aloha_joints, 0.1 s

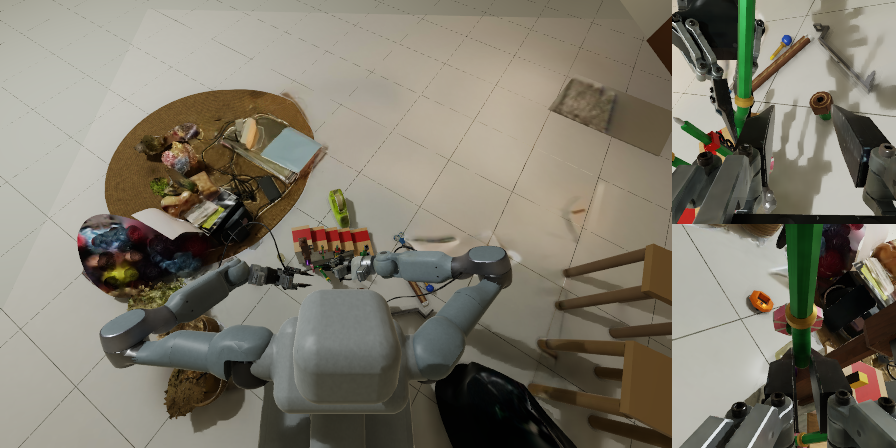R joints 12 44 -93 108 13 11 0, 335 73 306, 10 87 -48, 76 24 60, 10. L joints 31 -9 42 -111 -21 -30 35, 268 111 341, 1 -89 -45, -91 17 -37, 37. Camera 27 25 1453, 41 -1 -91, 0 -100 2
[0.545, -0.157, 0.735, -1.943, -0.361, -0.530, 0.605, 0.37, 0.213, 0.771, -1.615, 1.888, 0.235, 0.187, 0.006, 0.10]

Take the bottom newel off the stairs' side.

[0.675, -0.184, 0.818, -2.042, -0.285, -0.382, 0.306, 0.40, 0.205, 0.681, -1.577, 2.161, 0.329, -0.121, 0.167, 0.00]
